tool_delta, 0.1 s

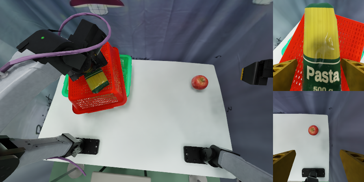R 375 307 158, 2 89 45, 100 1 -7, 93. L -218 386 255, -33 82 47, 83 2 55, 93. Camera 612, -3 94 34, 100 3 0

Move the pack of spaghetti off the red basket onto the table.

L500503508497499500500
